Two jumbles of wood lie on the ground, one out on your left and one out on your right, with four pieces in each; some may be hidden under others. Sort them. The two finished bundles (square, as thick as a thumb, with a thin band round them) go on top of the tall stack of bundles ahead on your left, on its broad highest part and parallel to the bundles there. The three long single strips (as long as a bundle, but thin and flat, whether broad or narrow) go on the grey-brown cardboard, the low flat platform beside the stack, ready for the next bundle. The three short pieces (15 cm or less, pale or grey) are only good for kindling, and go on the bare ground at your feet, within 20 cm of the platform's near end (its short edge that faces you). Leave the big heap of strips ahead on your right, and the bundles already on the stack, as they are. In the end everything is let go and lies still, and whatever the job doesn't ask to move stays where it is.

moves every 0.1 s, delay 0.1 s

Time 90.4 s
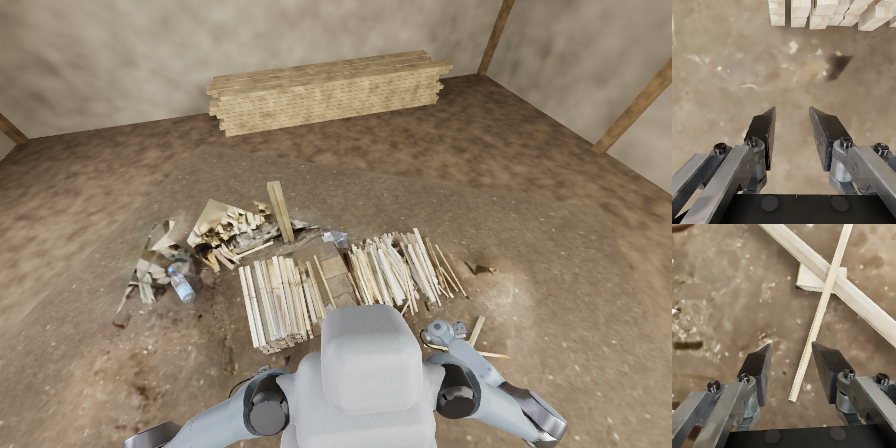C551 R630835335542589516519508402037e634730249 L414844296485591539593499536029e378706232

R537507491498508500500
R538507490498508500500
R536507490498507500500
R536509490497507500500
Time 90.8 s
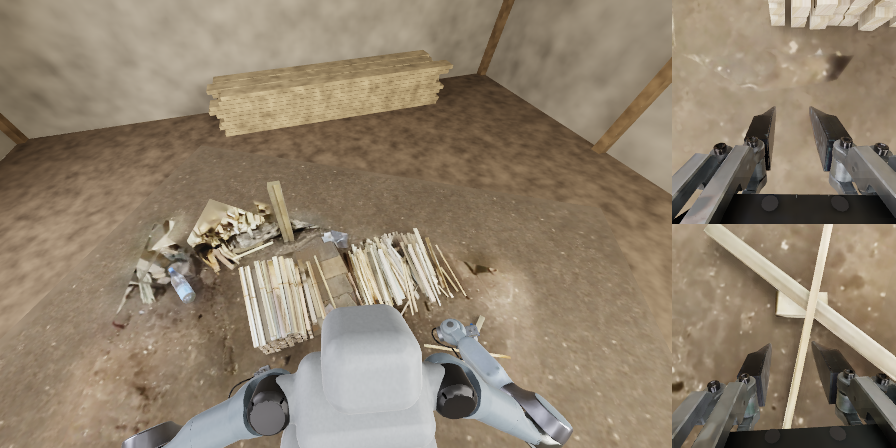C551 R644838331543590509508506400037e634728248 L414844296485591539593499536029e378706232

R536510491497508501500
R533509493498508501500
R522505496500505500500e496506498
R515508497499504500500e494509499
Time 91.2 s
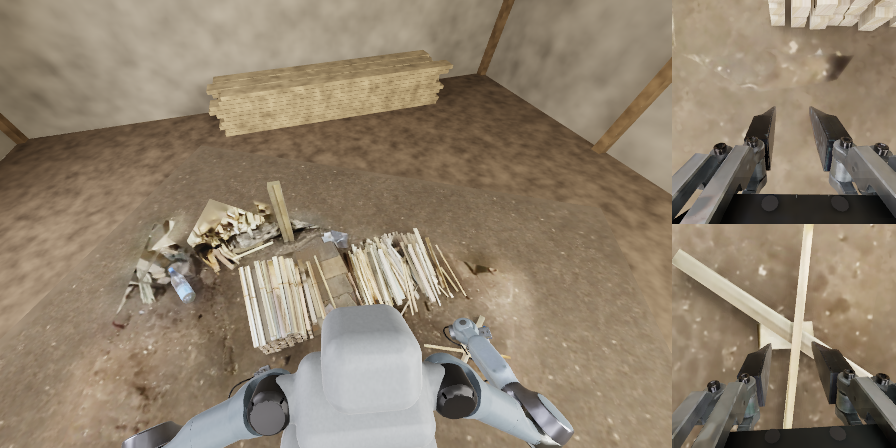C551 R656841328542591502499502400037e634729248 L414844296485591539593499536029e378706232

R512511496499505501500
R513510497499505501500
R510509498499504501500
R508507500499503500500
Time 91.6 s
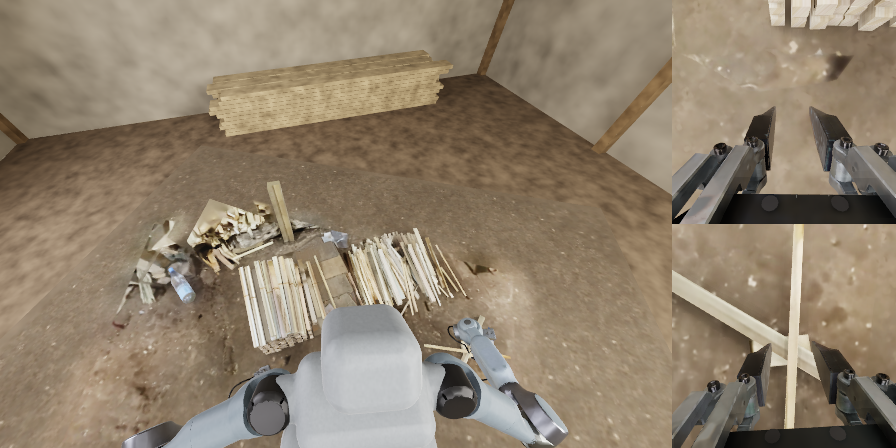C551 R662845326542591498493501400037e632731249 L414844296485591539593499536029e378706232

R505506499
R504506498499502501500
R504506498
R504505499500503501500
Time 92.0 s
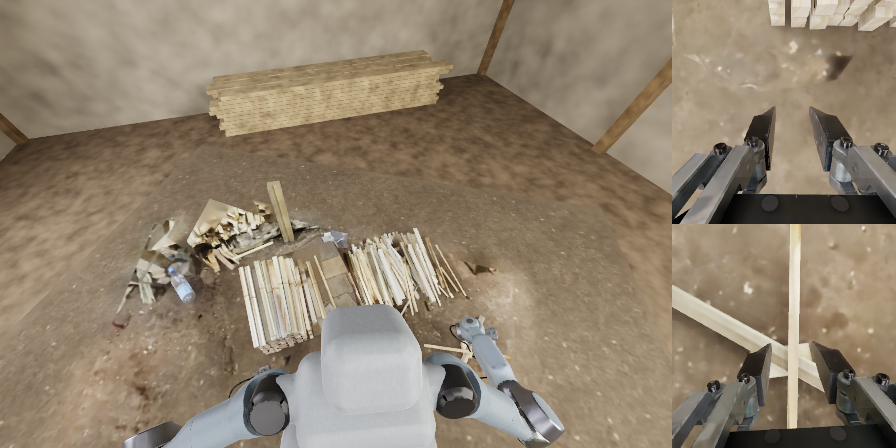C551 R665847325541591495489500401037e632733250 L414844296485591539593499536029e378706232

R503505498
R502503500
hold
hold
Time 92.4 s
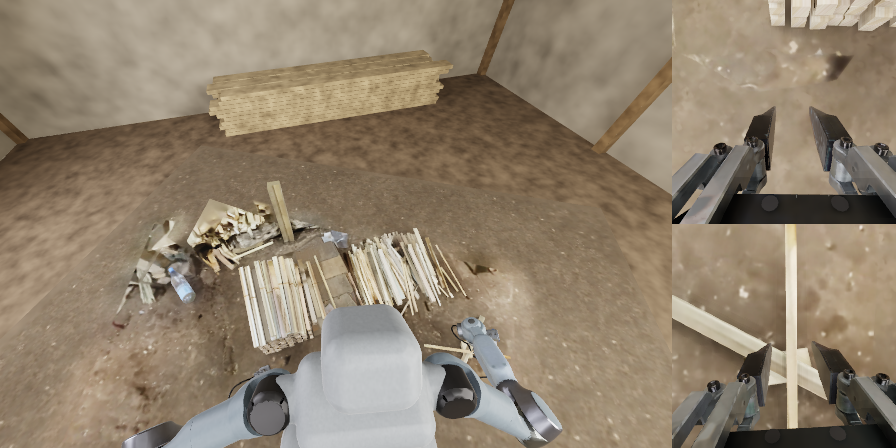C551 R666848325541591495487500401037e631734251 L414844296485591539593499536029e378706232

R498500501
R498500501
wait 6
R506514498500502500500
R511528496500504500500
R512528494499504499500
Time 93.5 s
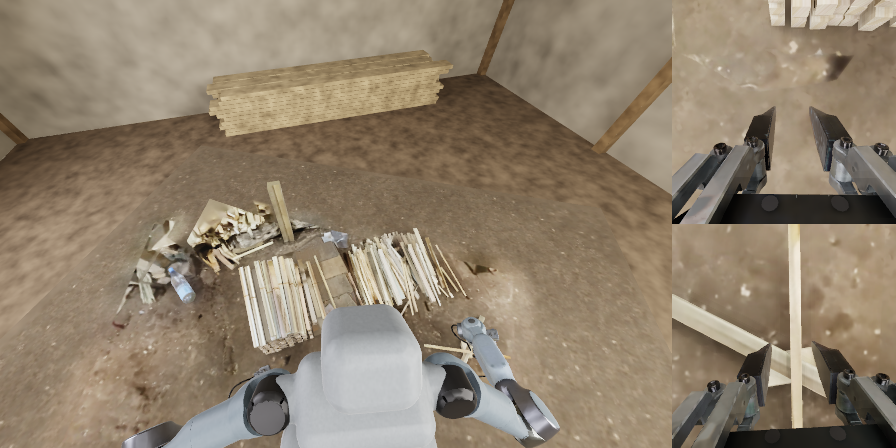C551 R667852325540591495486501401037e630736252 L414844296485591539593499536029e378706232

R509521496
R506516499
R503510497499500500463
R502504497499500500463
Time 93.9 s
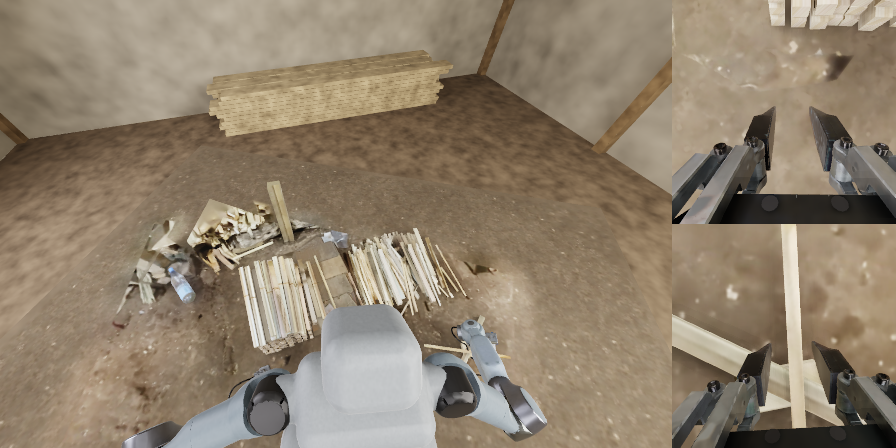C551 R669860324540591493483500401031e627740255 L414844296485591539593499536029e378706232

R502501499500500500475
R501500499500499500489
R501500499500499500489
R501500499500500499489
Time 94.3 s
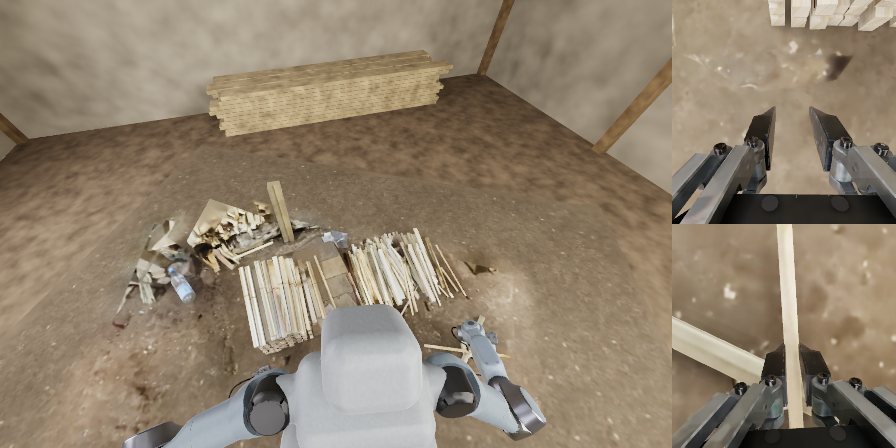C551 R669860324540591493484500401012e627741255 L414844296485591539593499536029e378706232

R501493499
R500486499
R501474501
R501468501
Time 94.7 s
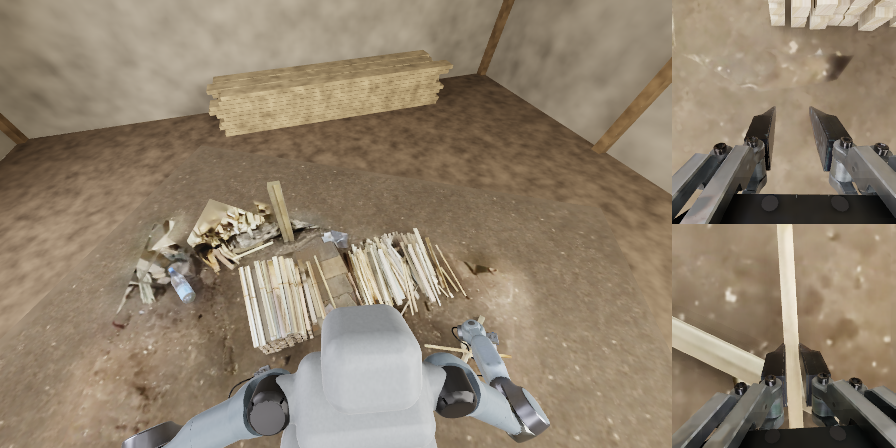C551 R669856323540591492483499401012e628738253 L414844296485591539593499536029e378706232

R501462502
R500460501
R500474502e505490491
R500491501e499500495
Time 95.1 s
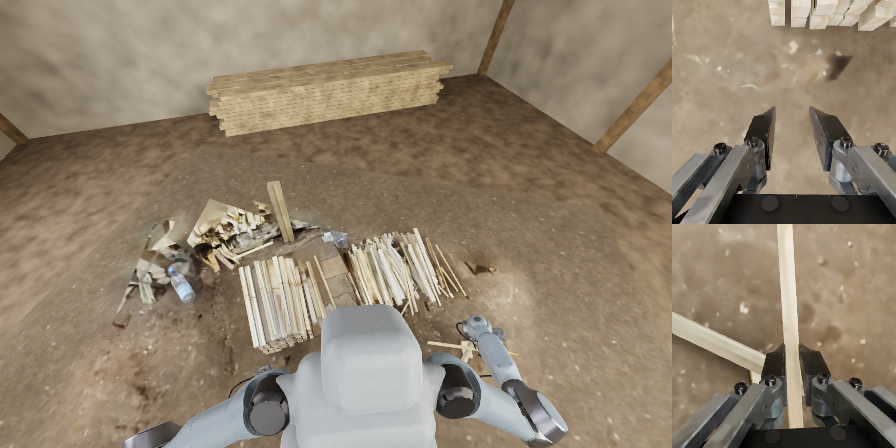C551 R670841324541591493483500401012e633731250 L414844296485591539593499536029e378706232

R498500499
hold
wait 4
R488498507500494501490
R475495515501488501490
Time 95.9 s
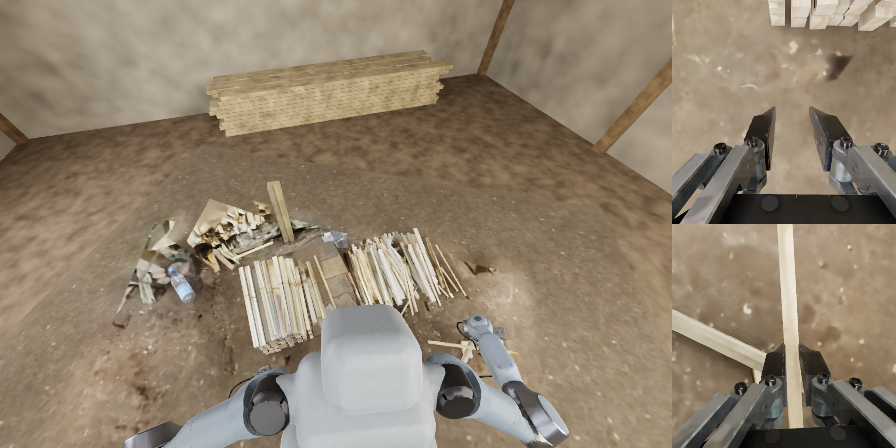C551 R669841324541591493485500401012e633731249 L414844296485591539593499536029e378706232

R470494517502487501490
R469496516501489501490
R468497517501490500490
R467497520501491500490
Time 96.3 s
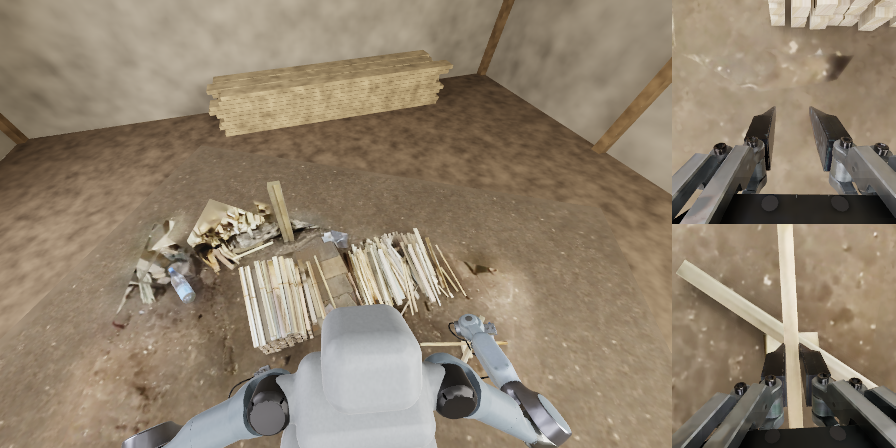C551 R657839332541591502502501400012e633730249 L414844296485591539593499536029e378706232

R466497520501491501490
R465497520501491501490
R466497519501491501490
R466498519501491501490
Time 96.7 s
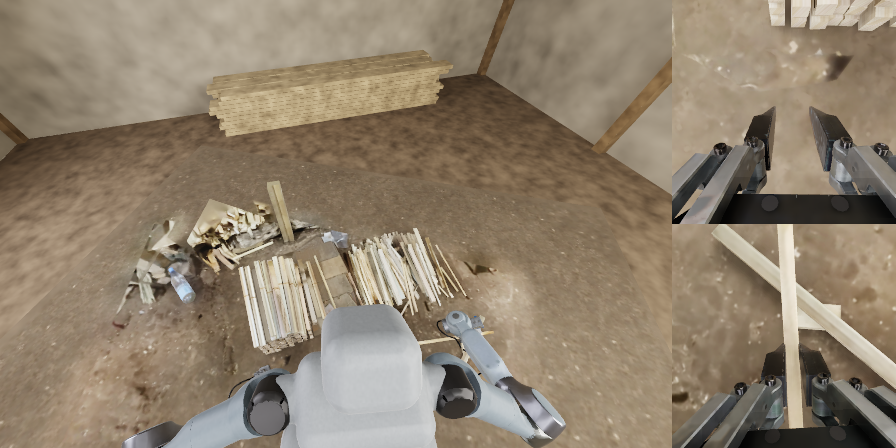C551 R646838339540591507513502401012e633732252 L414844296485591539593499536029e378706232

R466498520501490501490
R465498519501490502490
R466497519501490501490
R466497519501490501490
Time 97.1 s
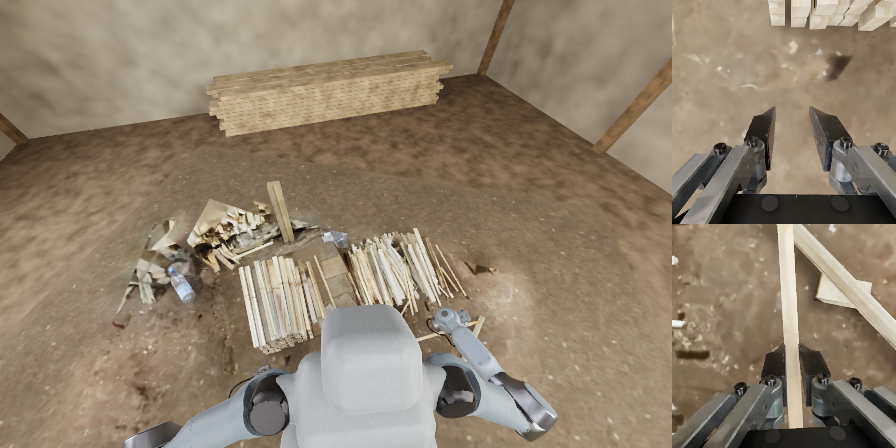C551 R633837346538592514526504404012e632735256 L414844296485591539593499536029e378706232

R465498519501490502490
R467497519501490501490
R466497520501489501490
R466497519501489501490
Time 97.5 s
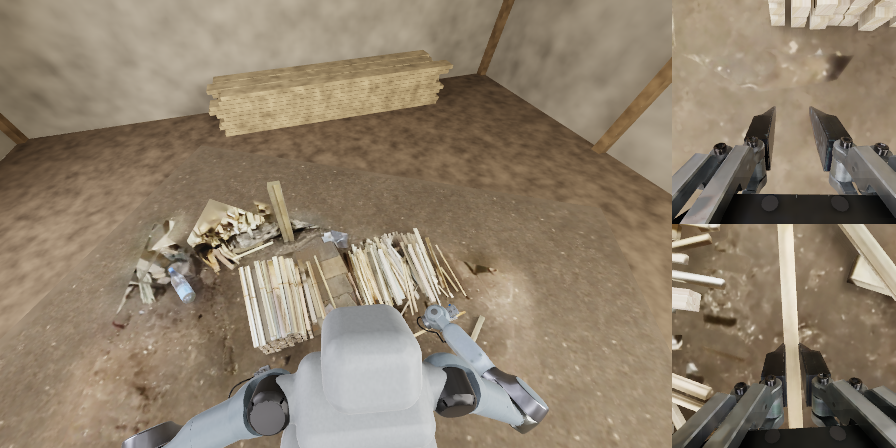C551 R621836354534592520539505408012e630738260 L414844296485591539593499536029e378706232

R467497519501490501490
R466497519501489502490
R467497519501489502490
R467497520501489501490
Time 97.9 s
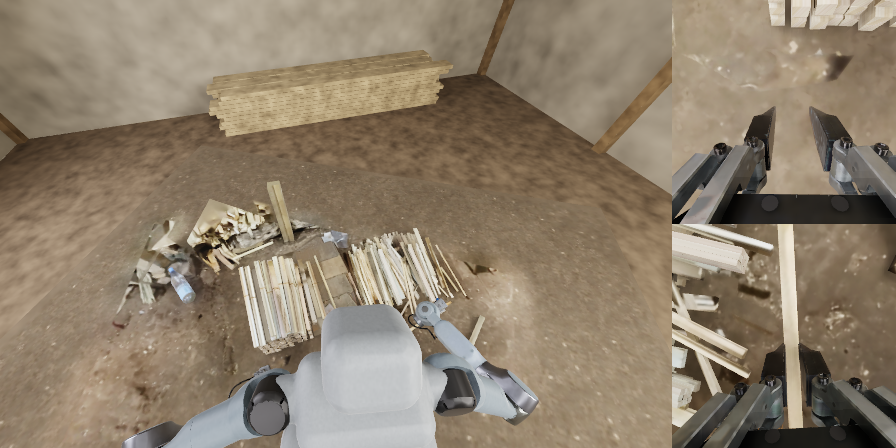C551 R608835362529592526553507415012e627742265 L414844296485591539593499536029e378706232

R466498520501489501490
R467498519500490501490
R468498519500490501490
R468497520501489501490e493505519
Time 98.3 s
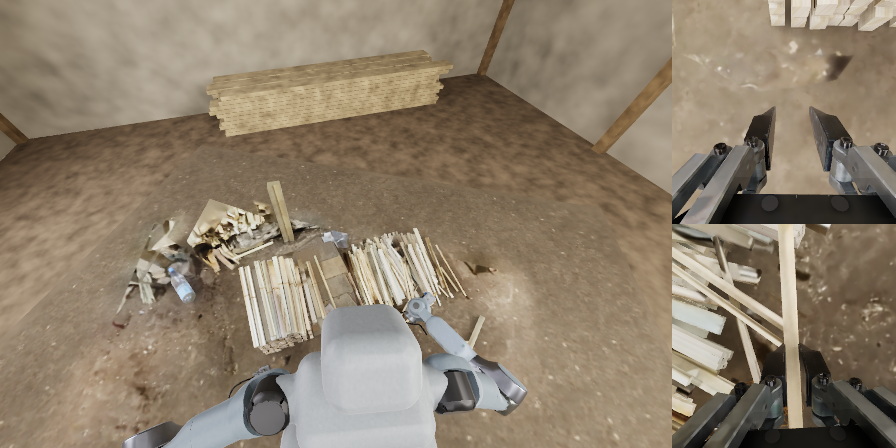C551 R595834369524592530565508424012e624745271 L414844296485591539593499536029e378706232

R468498519501489501490e494504518
R468498519501489501490
R467498519500490502490
R469498519500490502490
